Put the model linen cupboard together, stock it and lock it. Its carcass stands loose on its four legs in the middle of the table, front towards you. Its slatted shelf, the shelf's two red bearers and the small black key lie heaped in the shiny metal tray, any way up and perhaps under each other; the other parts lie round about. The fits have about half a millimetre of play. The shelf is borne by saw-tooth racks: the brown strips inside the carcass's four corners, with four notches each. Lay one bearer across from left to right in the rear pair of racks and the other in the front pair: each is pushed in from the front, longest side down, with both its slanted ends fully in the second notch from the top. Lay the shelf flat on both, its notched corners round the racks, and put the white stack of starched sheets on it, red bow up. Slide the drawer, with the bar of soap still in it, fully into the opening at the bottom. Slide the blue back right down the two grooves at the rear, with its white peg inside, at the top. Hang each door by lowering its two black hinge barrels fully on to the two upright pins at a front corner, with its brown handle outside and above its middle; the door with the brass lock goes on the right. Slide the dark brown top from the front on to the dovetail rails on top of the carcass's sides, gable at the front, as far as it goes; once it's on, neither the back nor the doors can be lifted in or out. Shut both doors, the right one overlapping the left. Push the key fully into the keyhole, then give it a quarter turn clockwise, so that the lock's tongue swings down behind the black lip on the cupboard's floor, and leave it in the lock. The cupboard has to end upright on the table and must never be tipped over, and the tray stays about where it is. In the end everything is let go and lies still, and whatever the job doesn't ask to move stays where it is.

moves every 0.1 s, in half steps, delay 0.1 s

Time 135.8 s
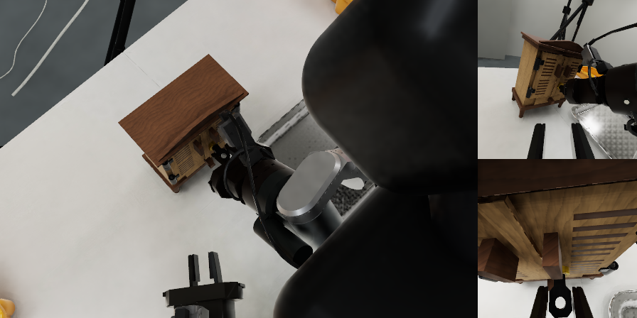C571 R490690321446561559578509562021e567645333 L485674273485488598593465510023e456623190

R499500501473500529490e565504515
R501500501474500531490
R501500501475500529490
R500500503475500529490
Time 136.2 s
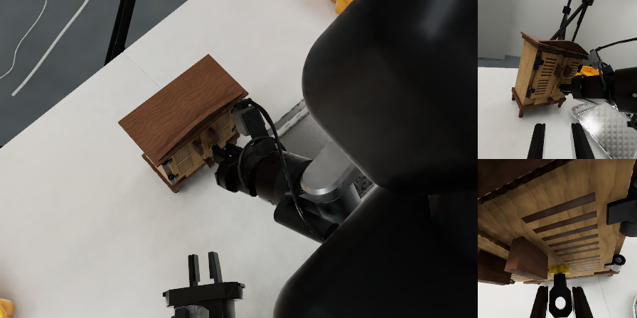C571 R490690322434558547573537557021e579645336 L485674273485488598593465510023e456623190

R500500503474500528490
R501500501474498528490
R501502501475500529490
R501502501475500529490
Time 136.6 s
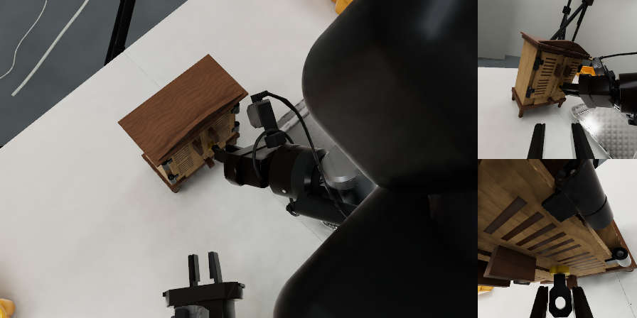C571 R490690322422551537563562548021e588644339 L485674273485488598593465510023e456623190

R501502501475500529490
R499500501475500529490
R499500501475500526490
R501500501475498526490e540508475
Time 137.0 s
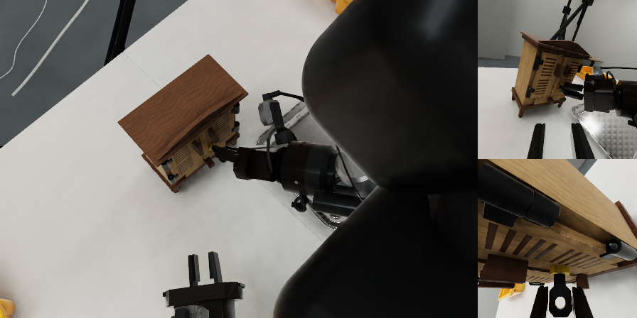C571 R490690322412538528546583532021e597643338 L485674273485488598593465510023e456623190

R501502501475500529490e536510471
R501502501475502529490
R500502500477500528490
R499502501477500528490
